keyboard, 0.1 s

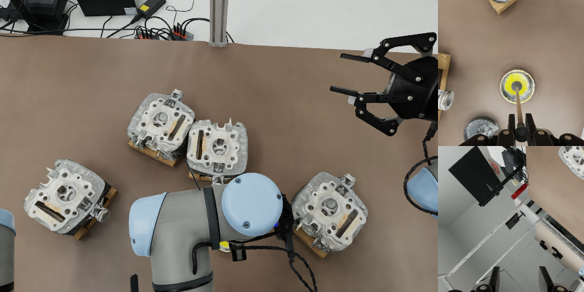R 189 328 259, -90 19 39, -15 70 -70, 44. L 47 657 78, -1 100 2, 14 2 -99, 15. Camera 846, 3 92 40, 100 -3 0

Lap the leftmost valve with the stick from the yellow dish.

L> f1 x14
